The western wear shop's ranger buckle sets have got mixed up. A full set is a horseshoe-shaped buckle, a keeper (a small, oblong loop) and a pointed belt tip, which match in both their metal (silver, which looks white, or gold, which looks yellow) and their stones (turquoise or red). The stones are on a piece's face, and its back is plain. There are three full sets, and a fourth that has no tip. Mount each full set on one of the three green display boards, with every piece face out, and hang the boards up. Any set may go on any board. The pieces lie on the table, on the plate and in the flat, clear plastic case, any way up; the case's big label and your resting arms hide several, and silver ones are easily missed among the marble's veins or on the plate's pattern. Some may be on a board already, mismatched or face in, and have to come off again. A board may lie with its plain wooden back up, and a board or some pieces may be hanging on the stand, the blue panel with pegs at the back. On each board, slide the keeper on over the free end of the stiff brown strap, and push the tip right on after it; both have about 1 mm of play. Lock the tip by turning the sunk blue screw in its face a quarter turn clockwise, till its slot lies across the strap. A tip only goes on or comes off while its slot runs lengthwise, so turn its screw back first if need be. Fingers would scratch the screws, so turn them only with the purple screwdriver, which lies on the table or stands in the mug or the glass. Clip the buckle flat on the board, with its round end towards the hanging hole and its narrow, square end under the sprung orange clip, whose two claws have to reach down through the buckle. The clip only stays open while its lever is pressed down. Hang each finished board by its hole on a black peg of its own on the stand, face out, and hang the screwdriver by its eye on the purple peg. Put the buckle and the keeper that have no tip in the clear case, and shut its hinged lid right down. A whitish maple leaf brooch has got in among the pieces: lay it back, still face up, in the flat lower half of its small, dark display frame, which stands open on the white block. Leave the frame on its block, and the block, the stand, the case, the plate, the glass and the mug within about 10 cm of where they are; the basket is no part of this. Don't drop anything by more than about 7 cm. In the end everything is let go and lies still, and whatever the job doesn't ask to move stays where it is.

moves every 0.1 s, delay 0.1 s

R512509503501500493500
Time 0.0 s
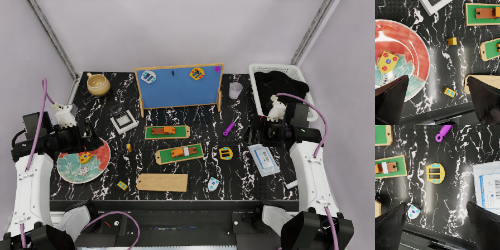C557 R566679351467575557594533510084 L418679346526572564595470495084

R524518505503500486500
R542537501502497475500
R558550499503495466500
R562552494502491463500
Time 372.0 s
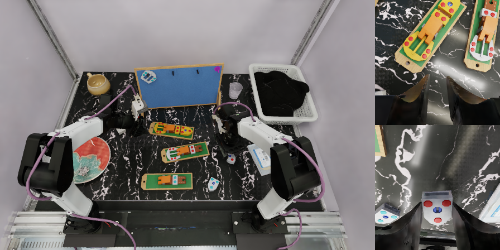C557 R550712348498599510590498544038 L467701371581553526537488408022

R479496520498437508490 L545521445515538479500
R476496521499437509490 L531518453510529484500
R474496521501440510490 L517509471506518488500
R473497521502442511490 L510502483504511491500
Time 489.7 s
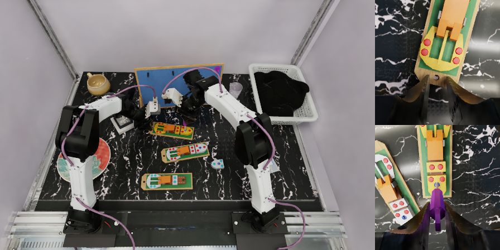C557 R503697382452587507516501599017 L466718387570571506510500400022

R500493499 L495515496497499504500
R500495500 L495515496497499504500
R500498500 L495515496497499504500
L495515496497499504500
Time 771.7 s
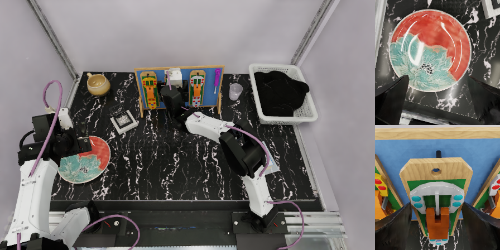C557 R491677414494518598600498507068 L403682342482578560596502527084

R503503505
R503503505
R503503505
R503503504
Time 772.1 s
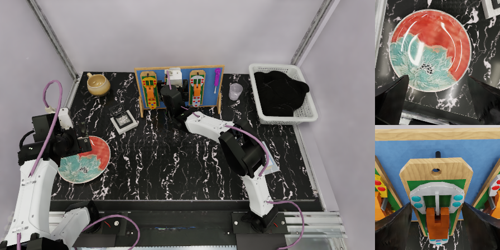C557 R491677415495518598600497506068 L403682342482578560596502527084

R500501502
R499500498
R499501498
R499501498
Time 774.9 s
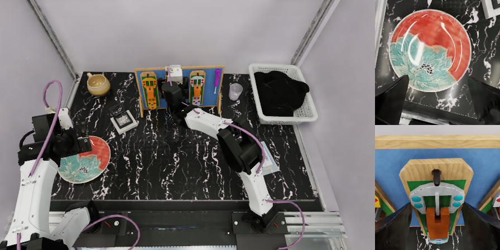C557 R491678419494519598600497507068 L403682342482578560596502527084

R500500500501500501517
R500500500500500501515
R501505499
R502507498498500498500
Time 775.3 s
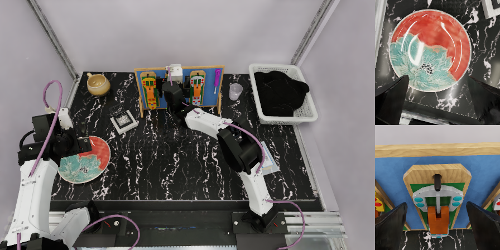C557 R491676420493516598600499507083 L403682342482578560596502527084

R502507498498500498500
R502507498498500498500
R501507498
R502507498498500498500
R501507498
R501506498
R501506498
R501505499
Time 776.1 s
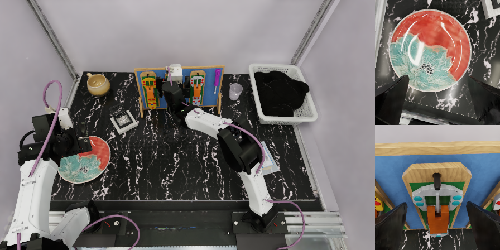C557 R491677420493517598600498507084 L403682342482578560596502527084

R501504499
R501504499
R501503499
hold
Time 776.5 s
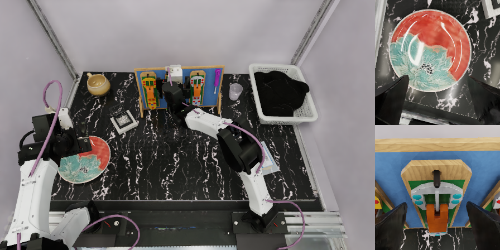C557 R491678419494518598600498507084 L403682342482578560596502527084

hold
hold
R501497494
R502495488501501501500
R503491475
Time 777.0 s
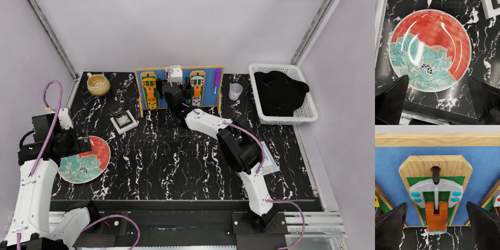C557 R492680419494519598600496507084 L403682342482578560596502527084

R502478463503502502500
R501461453506503505500
R496450446508503507500
R495452442508502508500
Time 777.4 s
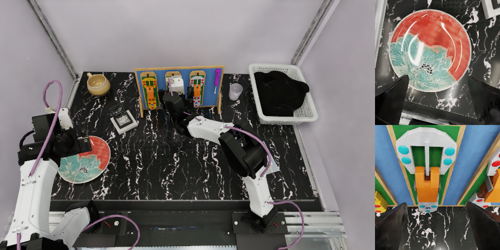C557 R495685408495525597599490507084 L403682342482578560596502527084

R498460443507503508500
R498470454506502508500
R497474465505502508500
R497477481504502508500
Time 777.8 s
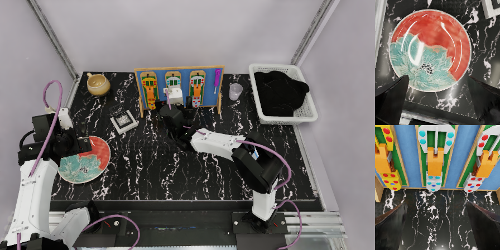C557 R493678391493522597599491509084 L403682342482578560596502527084

R499479491504503507500
R500481496504503507500
R500482496504502506500
R499482496504502506500
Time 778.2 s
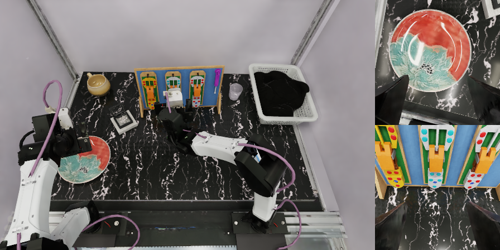C557 R493677389493521597599492508084 L403682342482578560596502527084

R499482496504502506500
R498481497504501506500
R498485498503501505500
R498492500502500503500
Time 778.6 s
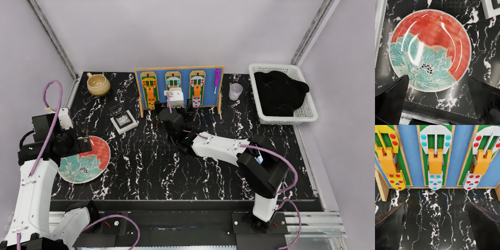C557 R493674388494519598600495507084 L403682342482578560596502527084

hold
R499503500
R499504500
R499504500
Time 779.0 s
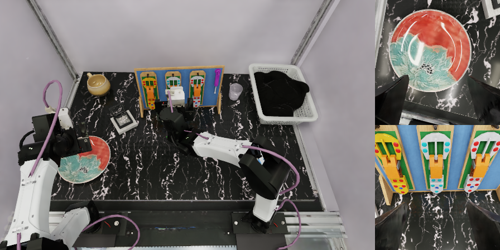C557 R493672388494517598600498506084 L403682342482578560596502527084

R499504500
R499504500
R499504500
R499504500
R499504500
R499504500
R499504500
R499504500
R499504500
R499504500
R499504500
R499504500
R500503500
R500503500
hold
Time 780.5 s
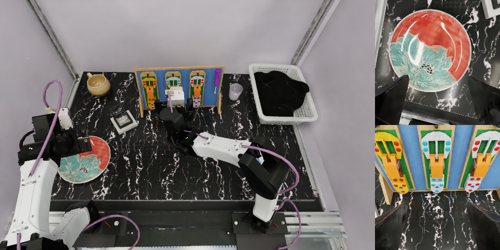C557 R493672388494517598600498507084 L403682342482578560596502527084

hold
hold
hold
hold
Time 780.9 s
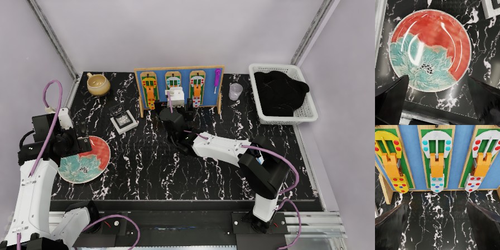C557 R493672388494517598600498507084 L403682342482578560596502527084

hold
hold
hold
hold
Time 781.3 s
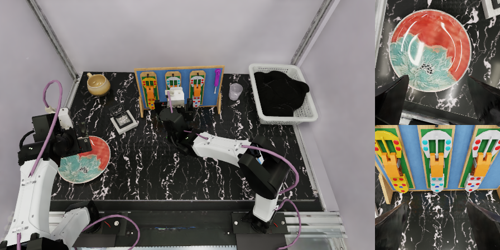C557 R493673388494517598600497507084 L403682342482578560596502527084

done
